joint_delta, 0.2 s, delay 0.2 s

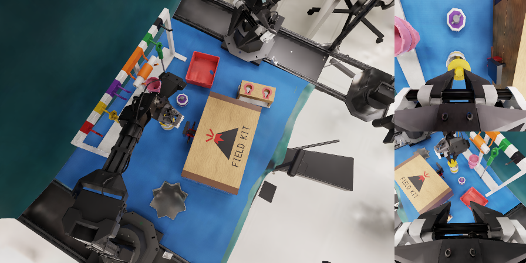R joints 42 -49 43 136 -81 -108, 3 -254 281, 36 61 -71, 87 -50 1, 46. L joints 13 21 3 -9 59 19, 108 27 89, -4 -11 -99, -100 0 4, 20. Camera -118 201 891, 12 -22 -97, -87 -49 0

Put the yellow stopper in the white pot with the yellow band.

R500500500500500500501 L504505502504494500486
